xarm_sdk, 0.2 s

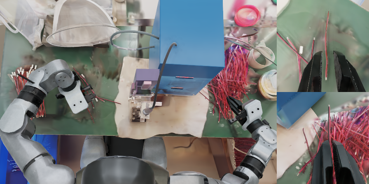R 220 -354 66, 76 42 -49, 47 -88 -1, 3. L 206 137 42, -44 -23 -87, -49 87 1, 13. Camera 148 -2 855, 12 -6 -99, -1 -100 6
right.set_servo_cartesian([220.2, -353.7, 65.8, -178.7, -60.5, 27.2])
right.set_gripper_position(31)
left.set_servo_cartesian([206.3, 136.6, 41.8, 179.0, -29.8, -150.1])
left.set_gripper_position(140)

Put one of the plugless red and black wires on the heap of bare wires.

right.set_servo_cartesian([265.9, -383.5, 58.2, -178.2, -59.7, 11.9])
right.set_gripper_position(0)
left.set_servo_cartesian([207.7, 136.6, 43.8, 179.7, -30.0, -149.7])
left.set_gripper_position(145)
